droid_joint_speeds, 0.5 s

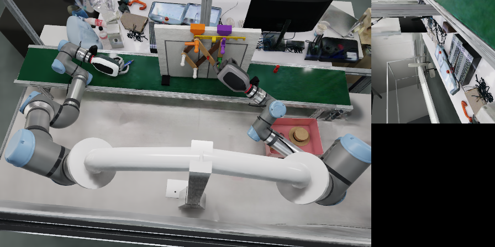R joints 48 -64 116 -173 -89 203, 663 -98 451, 69 51 -51, -2 72 69, 13, tips -36 114 197, -34 144 197, -24 122 123, -46 121 109, -64 115 91. L joints -81 -132 -26 -120 155 -236, 787 478 218, 54 -42 -73, -62 -78 -1, 33, tips 40 105 197, 36 153 198, 26 121 119, 47 120 105, 66 113 87. Camera -203 24 1623, 40 3 -92, 8 -100 0

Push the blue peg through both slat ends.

[0.00, 0.00, 0.00, 0.00, 0.00, 0.00, 1.00, 0.000, 0.000, 0.000, 0.000, 0.000, 0.000, 0.000, 0.000, 0.000, 0.000, 0.000, 0.000, 0.000, 0.000, 0.000, 0.00, 0.01, -0.01, 0.00, 0.00, 0.00, 0.66, 0.000, 0.000, 0.000, 0.000, 0.000, 0.000, 0.000, 0.000, 0.000, 0.000, 0.000, 0.000, 0.000, 0.000, 0.000]
